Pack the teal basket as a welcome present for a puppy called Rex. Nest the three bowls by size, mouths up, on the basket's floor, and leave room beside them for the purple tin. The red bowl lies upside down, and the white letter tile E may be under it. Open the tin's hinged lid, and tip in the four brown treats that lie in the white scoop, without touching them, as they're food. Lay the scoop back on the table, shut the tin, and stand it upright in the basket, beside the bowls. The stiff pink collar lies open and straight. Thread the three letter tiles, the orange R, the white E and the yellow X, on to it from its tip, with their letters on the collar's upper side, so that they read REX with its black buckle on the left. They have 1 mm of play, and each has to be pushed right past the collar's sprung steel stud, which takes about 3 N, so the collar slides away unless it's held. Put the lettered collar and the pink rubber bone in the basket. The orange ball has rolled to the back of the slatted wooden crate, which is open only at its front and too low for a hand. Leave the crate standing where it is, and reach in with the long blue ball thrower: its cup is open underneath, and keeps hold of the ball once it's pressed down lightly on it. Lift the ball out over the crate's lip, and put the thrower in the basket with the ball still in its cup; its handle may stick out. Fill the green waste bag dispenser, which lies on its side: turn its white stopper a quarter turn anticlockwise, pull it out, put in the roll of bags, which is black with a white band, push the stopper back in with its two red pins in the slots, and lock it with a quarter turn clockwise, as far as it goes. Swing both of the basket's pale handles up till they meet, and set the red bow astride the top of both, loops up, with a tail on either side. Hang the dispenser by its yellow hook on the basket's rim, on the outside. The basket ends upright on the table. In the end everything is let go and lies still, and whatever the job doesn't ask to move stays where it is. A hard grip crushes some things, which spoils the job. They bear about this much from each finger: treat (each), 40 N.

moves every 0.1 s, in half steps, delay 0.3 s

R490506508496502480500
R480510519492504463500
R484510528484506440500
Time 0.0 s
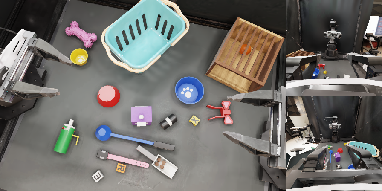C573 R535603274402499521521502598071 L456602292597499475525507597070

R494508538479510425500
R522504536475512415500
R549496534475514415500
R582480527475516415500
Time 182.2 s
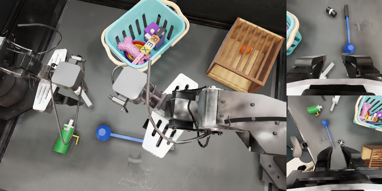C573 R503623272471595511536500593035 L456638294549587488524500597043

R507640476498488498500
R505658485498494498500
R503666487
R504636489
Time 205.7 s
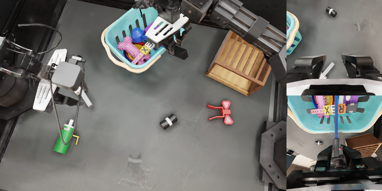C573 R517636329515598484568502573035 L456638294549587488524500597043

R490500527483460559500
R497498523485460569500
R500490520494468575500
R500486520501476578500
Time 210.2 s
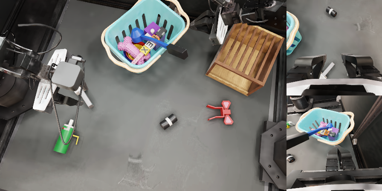C573 R528647354421558521528504596000 L456638294549587488524500597043

R439442465509496502500
R438450463509496502500
R448460469509498502500
R457466475509498502500
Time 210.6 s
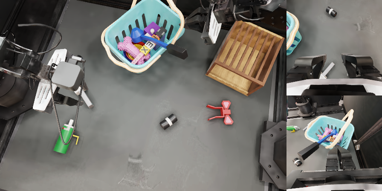C573 R520639348421558520527503596000 L456638294549587488524500597043

R467470483509498502500
R472474486507498503500
R482476492507498503500
R487478495505498503500
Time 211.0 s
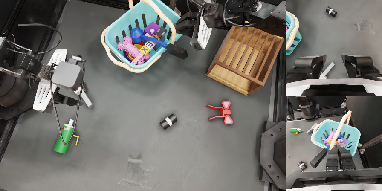C573 R513637343421558521527502596000 L456638294549587488524500597043

R489476496505498503500
R491478496505498503500
R489476498507498503500
R491476498507498503500
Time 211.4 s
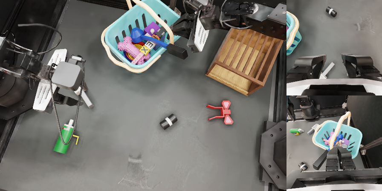C573 R512637342421558521527503596000 L456638294549587488524500597043

R492482500505498503500
R494486499
R496490501
R498494502
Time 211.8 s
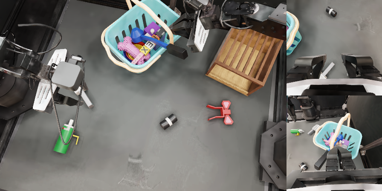C573 R511635342421557521527501596000 L456638294549587488524500597043

hold
hold
hold
hold
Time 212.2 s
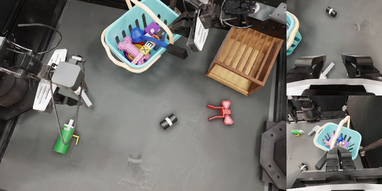C573 R511634342420556521526501597000 L456638294549587488524500597043

R533484503 L498520519506484507460
R567466506 L497538540511466512460
R563476506 L496558564520446514470
R541498509 L494570581528436514490
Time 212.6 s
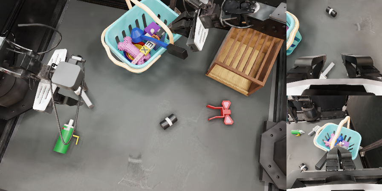C573 R511633341420556521525500597000 L456639295548587491520499598030

R516516500495502497500 L500564590533432503500
R509518496495500497500 L506552593535432492500
R507518496 L521534585535438474500
R507518496495502497500 L530522579537442463500
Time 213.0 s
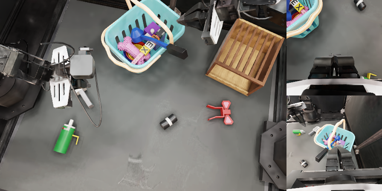C573 R518627343419555522525498597000 L456649308540589520478489597000

R508514498 L546510557529454448500
R504510499 L556502541525466437500
R502504502 L549498518517482447500
R502504502 L540498503512496460500
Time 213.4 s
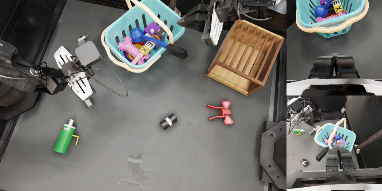C573 R518629342420556521525500597000 L462654322544574551437485576000

R502504502 L520498498508502480500
R502504502 L506498499506504492500
L498500500506502499500
L494500501
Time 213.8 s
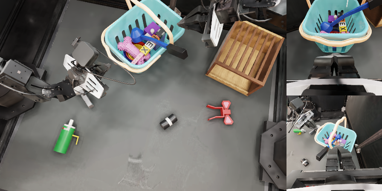C573 R518629342420556521525500597000 L470654323557557559428501569000

L494500501
L494500501
L496500501
hold
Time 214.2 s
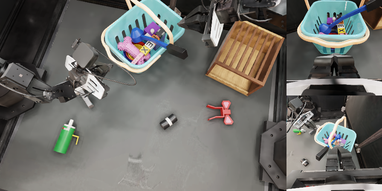C573 R519629342420556521526500597000 L470654323557556560428500569000

hold
hold
L508500508
L516500517500502500500
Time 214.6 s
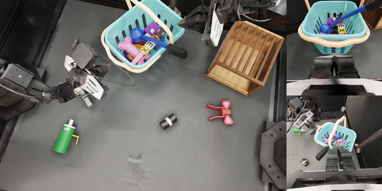C573 R519629342420556521526500597000 L469654323558556560428499569000

L522498524
L525498529498502500500
L521480520
L515464511
L511450504
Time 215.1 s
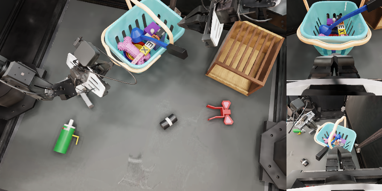C573 R519630342420556521526500597000 L472654326558556559429499571000

L509442504
L515436513496496499500
L523430521492496502500
L534426531487496505500
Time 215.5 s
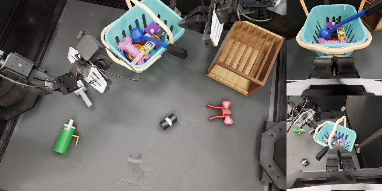C573 R519630342420556521526500597000 L473649327558557558431498572000

L537428537483496506500
L544434541481496506500
L549438544479496507500
L554446549479496509500
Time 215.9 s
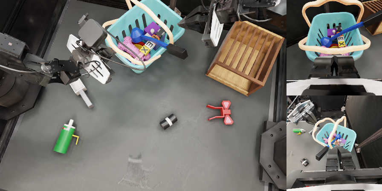C573 R519630342420556521526500597000 L476639331554563556431495572000

L557458553479496509500
L559468552481496508500
L556476551481496508500
L549482544485496505500
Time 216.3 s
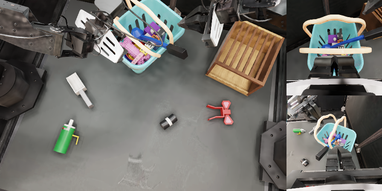C573 R519630342420556521526500597000 L484631339547573550430496572000

L539486536488496501500
L533486527493498497500
L530486524495500497500
L520484518
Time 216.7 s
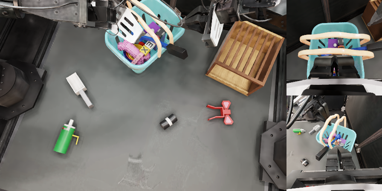C573 R519630342420556521526500597000 L491631346541580544429497571000

L513484513
L510482510501498494500
L510480510501498494500
L512478510501500494500
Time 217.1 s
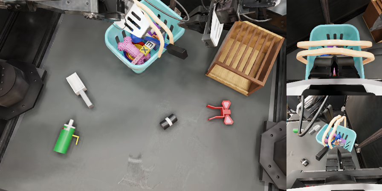C573 R519630342420556521526500597000 L493632348539582542429498571000

L508484508
L503492505
L502494502
hold
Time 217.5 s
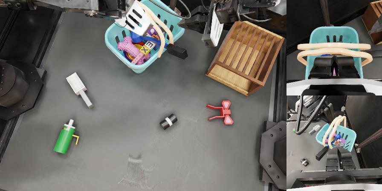C573 R519630342420556521526500597000 L494630349540581542429499570000

L502496500
L502496500
hold
L502496500
hold
hold
L502496500
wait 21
L487486489502500500500
L472472476503500497500
L466440467502500498540
L465424461500500500540
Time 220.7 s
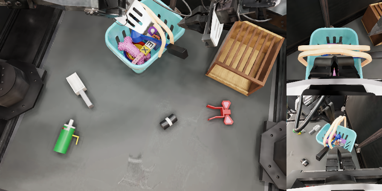C573 R519630342420556521526500597000 L494628349541580543429499571000

R500478498 L478394474500500500540
R500454498 L490372484500500500530
R482446473497494497500 L495374487499502504517
R464446449494488491500 L496386480497506507507
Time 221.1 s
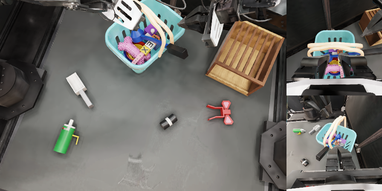C573 R519630342420557521526501597000 L489613344543578545429499570043

R439466403488482482500 L496410456499520513500
R422480372487476476500 L498438437500532520500
R426486361490476474500 L495468407502548528500
R439488364492480473500 L493488385504560534500
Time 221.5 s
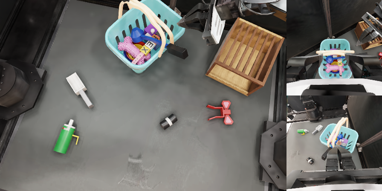C573 R515624335424563514524507597000 L487589342544578544432497573059

R453486373497490470500 L483508369506572538500
R458482376503494469500 L475520362507576539500
R463472373512500473500 L464524367509578539500
R465464373517506476500 L455524371508580537500
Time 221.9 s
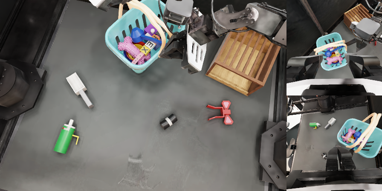C573 R504625311436577500516514598000 L484582325543584532463484592059

R474460401519506483500 L446520379508582535500
R480460431519506492500 L439514384507582533500
R490468474512504499500 L433510392507580529500
R492476494507502505500 L429508395507580529500
